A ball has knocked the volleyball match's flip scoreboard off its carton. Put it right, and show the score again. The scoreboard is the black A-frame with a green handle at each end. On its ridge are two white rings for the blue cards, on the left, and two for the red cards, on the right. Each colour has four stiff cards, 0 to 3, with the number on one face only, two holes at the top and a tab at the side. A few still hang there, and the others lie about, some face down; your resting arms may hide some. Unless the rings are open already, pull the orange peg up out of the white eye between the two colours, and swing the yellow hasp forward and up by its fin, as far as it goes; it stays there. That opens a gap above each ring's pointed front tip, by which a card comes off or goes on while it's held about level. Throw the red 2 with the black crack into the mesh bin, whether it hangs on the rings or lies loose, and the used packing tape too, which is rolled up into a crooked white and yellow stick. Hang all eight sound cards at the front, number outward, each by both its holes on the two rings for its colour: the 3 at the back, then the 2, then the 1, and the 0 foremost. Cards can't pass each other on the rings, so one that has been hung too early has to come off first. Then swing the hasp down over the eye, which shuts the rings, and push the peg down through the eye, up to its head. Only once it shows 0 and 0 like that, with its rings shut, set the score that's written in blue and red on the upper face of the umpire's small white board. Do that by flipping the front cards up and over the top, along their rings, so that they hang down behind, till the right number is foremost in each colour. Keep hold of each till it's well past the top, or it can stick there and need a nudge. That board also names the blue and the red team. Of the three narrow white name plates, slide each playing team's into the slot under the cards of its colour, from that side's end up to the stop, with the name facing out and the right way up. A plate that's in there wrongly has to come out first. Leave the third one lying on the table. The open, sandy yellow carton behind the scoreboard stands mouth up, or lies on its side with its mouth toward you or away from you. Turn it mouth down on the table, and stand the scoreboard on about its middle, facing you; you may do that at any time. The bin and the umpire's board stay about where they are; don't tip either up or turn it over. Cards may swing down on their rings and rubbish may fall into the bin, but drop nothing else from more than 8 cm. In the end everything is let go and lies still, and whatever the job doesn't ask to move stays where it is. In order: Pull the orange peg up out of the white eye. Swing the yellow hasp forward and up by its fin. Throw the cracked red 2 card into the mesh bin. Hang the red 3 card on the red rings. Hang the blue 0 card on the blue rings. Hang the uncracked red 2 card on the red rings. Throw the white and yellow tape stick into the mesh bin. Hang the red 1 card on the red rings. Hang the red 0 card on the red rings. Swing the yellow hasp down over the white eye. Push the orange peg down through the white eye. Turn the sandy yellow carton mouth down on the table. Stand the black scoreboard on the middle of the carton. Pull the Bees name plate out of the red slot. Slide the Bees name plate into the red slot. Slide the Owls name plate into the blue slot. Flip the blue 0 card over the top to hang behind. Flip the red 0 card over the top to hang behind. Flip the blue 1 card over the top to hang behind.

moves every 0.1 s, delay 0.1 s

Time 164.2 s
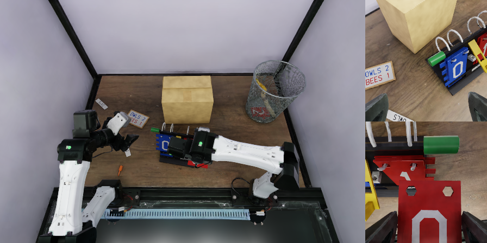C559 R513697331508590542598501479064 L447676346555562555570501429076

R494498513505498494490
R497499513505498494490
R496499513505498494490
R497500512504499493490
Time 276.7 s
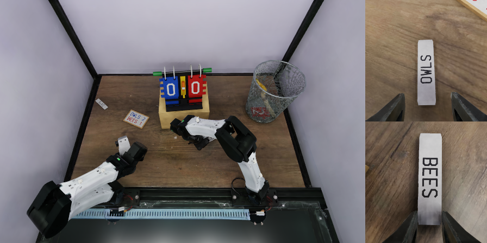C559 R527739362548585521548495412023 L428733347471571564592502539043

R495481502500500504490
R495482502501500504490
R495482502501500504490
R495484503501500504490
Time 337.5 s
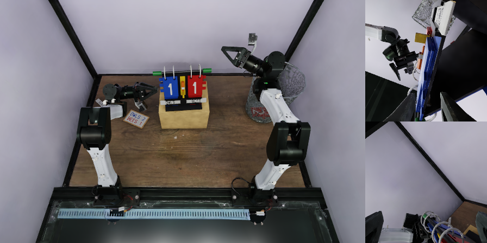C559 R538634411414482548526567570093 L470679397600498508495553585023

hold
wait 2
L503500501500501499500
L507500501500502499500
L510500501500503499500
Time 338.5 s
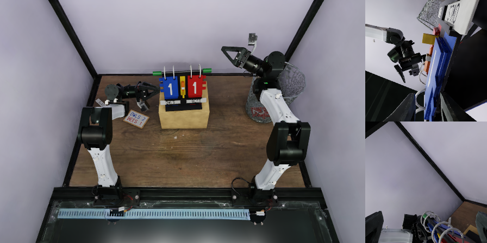C559 R538634411414482548526567570093 L473677395600497504498551586023

L508507507498502500500
L507507508
L505506508
L502508508
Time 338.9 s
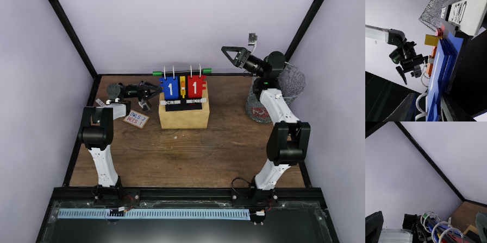C559 R538634411414482548526567570093 L476676395600497502500551586023

L501509509
L501509509
L501509509
L500509507
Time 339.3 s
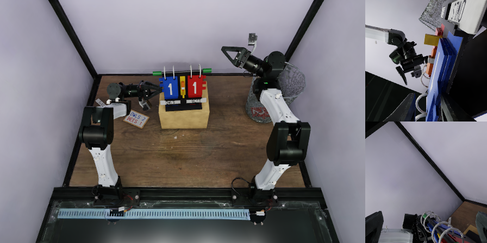C559 R538634411414482548526567570093 L476677396600497502500551586023

L500505504
hold
L500498500
hold
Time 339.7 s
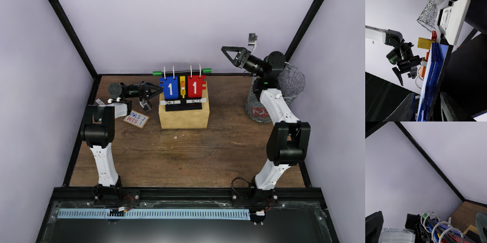C559 R538634411414482548526567570093 L476679397600498502500553585023

hold
hold
L500497497499500499491
L500495494498500499491
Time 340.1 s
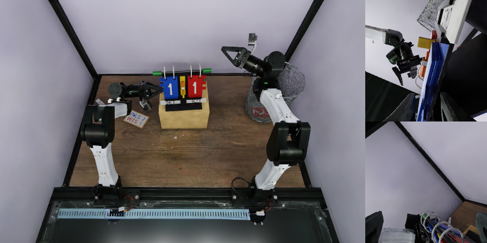C559 R538634411414482548526567570093 L476679397600498502500554584021

L501492489495500499486
L501490486493499498492
L501487482489500498495
L501482479485500498500
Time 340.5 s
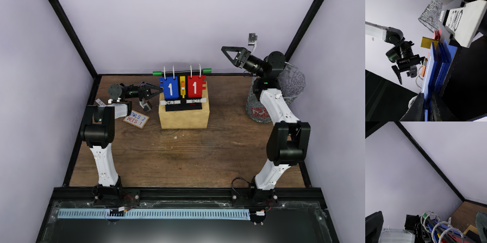C559 R538634411414482548526567570093 L476678395600497502500558581006

L501479479481501498500
L500478480477501498500
L500478482473501498500
L500479483471501498500
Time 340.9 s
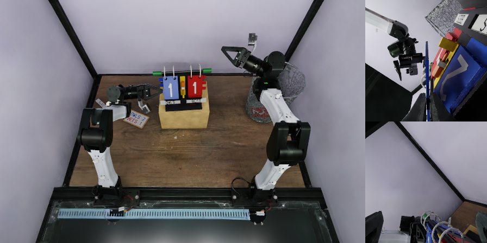C559 R538634411414482548526567570093 L476673390600496501502573568003

L500479484469501498500
L500478485468500498500
L500478486468500499500
L501478488467500499500
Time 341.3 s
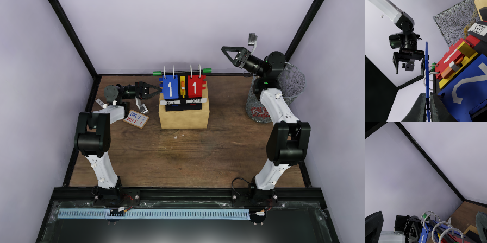C559 R538634411414482548526567570093 L476667387600496502503587549003

L501479490468500499500
L501480491468500498500
L501480492468500498500
L501479494469500498500
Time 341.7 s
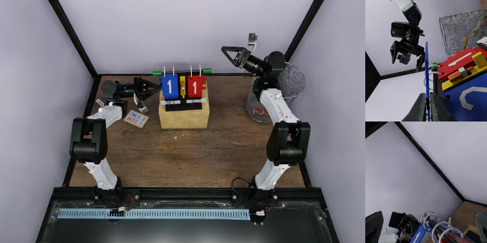C559 R538634411414482548526567570093 L476661386600496503504598518003

L501477496469500499500
L500475498469501499500
L500474500469501498500
L500475500469500498500
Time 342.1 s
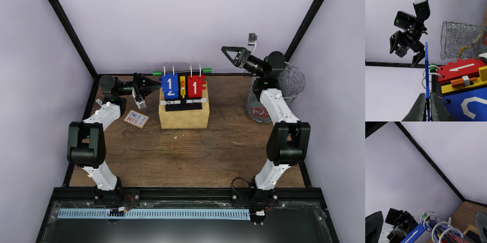C559 R538634411414482548526567570093 L477656387600496504505599489003

L499476501469500498500
L499476502469500499500
L499475503470500498500
L498477505469500498500
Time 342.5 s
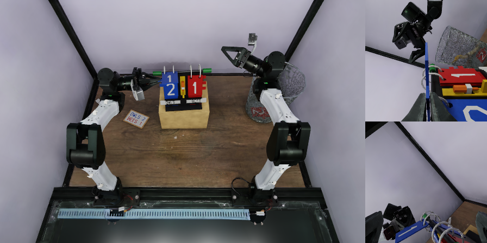C559 R538634411414482548526567570093 L477651389600496505505593465003

L498479505469500498500
L497480507469500499500
L497482510470500499500
L497484512471500499500
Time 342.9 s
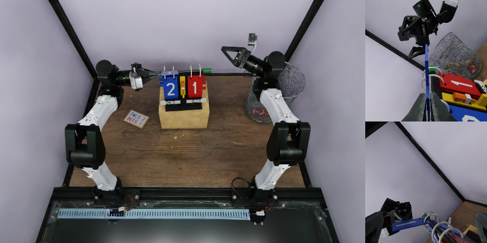C559 R538634411414482548526567570093 L477646391600497506506578438003

L496485513472500498500
L496487513472501498500
L495488514471501498500
L496490515471501498500
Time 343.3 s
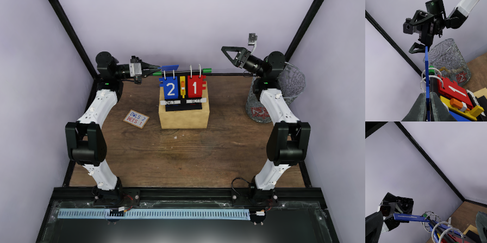C559 R538634411414482548526567570093 L477642397600497506507555417003

L495492516471502499500
L494493516471502499500
L493495518470503499500
L493497519470502499500
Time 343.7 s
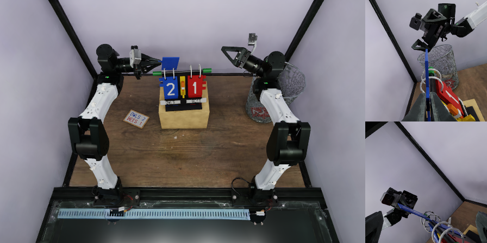C559 R538634411414482548526567570093 L478640402600498505505529404003

L493499520471502498500
L493501521470501498500
L493503520471501498500
L493505521471501499500
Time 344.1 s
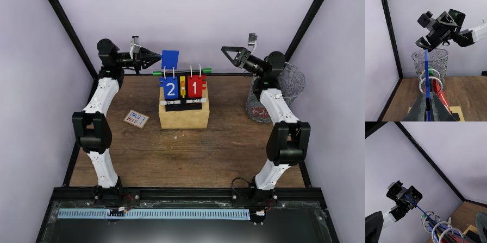C559 R538634411414482548526567570093 L477639409600498504504500400003

L493507521471501499500
L492509522471500499500
L492512523470499499500
L492514524470498498500
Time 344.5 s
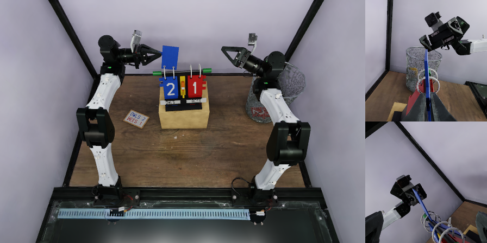C559 R538634411414482548526567570093 L477640413600498502501476403003

L492517524469498498500
L491519524469497498500
L491521523470497498500
L492522522470498498500
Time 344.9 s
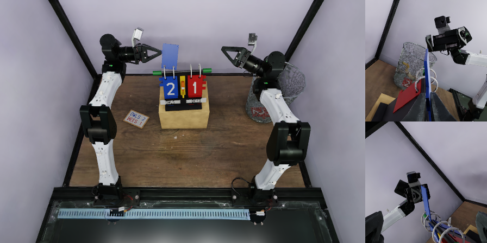C559 R538634411414482548526567570093 L477643418600498502501450414003

L492524522469498498500
L492526521471498498500
L492522517478498499500
L493520512481499499500
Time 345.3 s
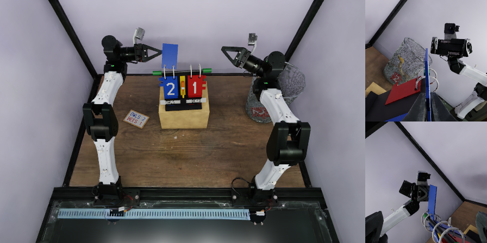C559 R538634411414482548526567570093 L476649424600498505502425434003

L495513506485500500500
L495509503486500500500
L495508502488500500500
L495509503487500500500
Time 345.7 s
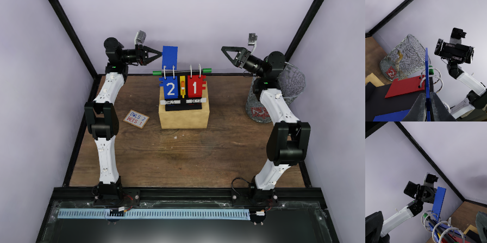C559 R538634411414482548526567570093 L476652426600498506502417445003

L495511503486501499500
L495511503488501500500
L495510503492501500500
L495506501497501500500
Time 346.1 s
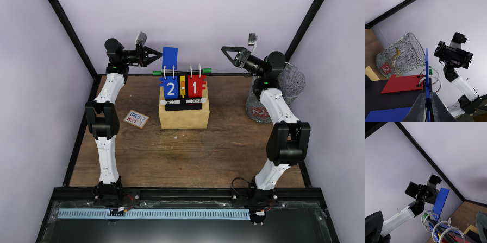C559 R538634411414482548526567570093 L476654427600498506501410457003

L495503499
L495502499
L495503499
L495504499
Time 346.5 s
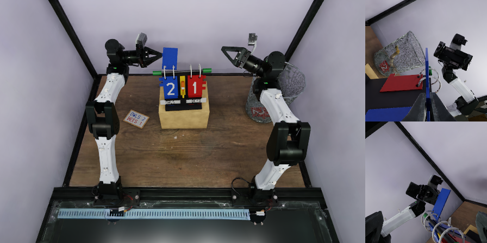C559 R538634411414482548526567570093 L476654427600498506501409459003

L495504500
L496504500
L497504500
L499504500
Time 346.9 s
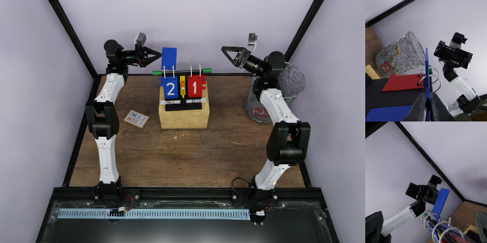C559 R538634411414482548526567570093 L475654427600498506501410457003

L499503500
L499503500
hold
L500501500499500500521
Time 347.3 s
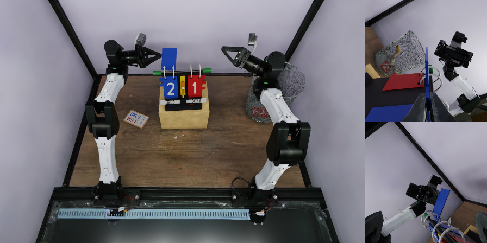C559 R538634411414482548526567570093 L475655426600498505501410457003

L500500500500500500521
L500500501500499500514
hold
hold
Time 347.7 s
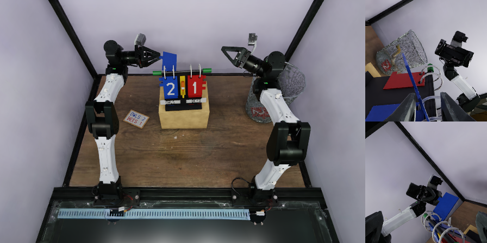C559 R538634411414482548526567570093 L475656426600498505501409458023

L501498500
L501497500
L501496500
L501495499
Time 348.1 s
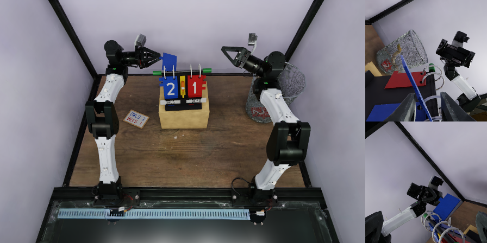C559 R538634411414482548526567570093 L475657427600499505501409459023

L501495499
L501495499
L501495499
L501494498
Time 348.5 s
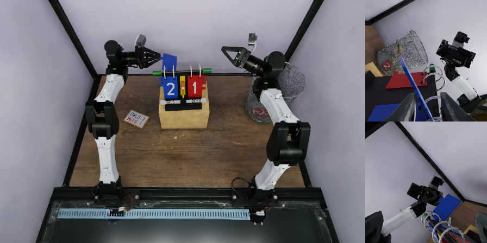C559 R538634411414482548526567570093 L475657427600499506501409459023

L501495498
L501495498
L501495498
L500495498
L500495498
L500495498
L500495498
L500495498
L500496498
